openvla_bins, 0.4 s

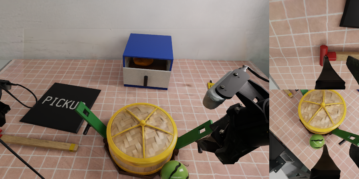R 152 93 321, -34 42 84, 73 -44 52, 46. L -460 104 531, -9 79 60, 99 15 -5, 39. Camera 510, 1 -74 -67

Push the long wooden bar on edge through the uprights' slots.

128 128 128 128 128 128 118 121 132 133 125 127 126 102
